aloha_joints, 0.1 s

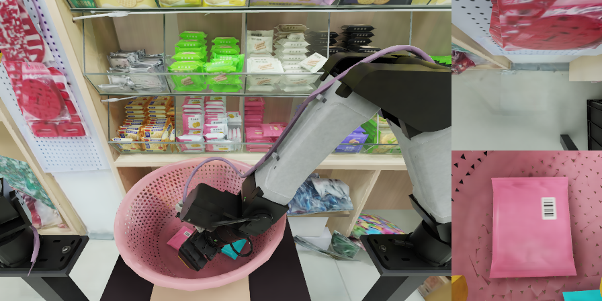R joints 88 126 63 4 19 26, 67 59 -56, 34 49 -80, 83 -56 1, 77. L joints 41 90 110 -88 17 37, 271 571 307, 47 1 -88, 1 -100 -1, 94. Camera -246 -7 415, 83 0 -56, 0 -100 -1
[0.714, 1.569, 1.924, -1.531, 0.303, 0.645, 1.00, 1.542, 2.194, 1.099, 0.077, 0.330, 0.461, 0.81]

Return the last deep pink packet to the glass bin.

[0.714, 1.569, 1.924, -1.531, 0.303, 0.645, 1.00, 1.523, 2.259, 1.135, 0.124, 0.319, 0.444, 0.82]
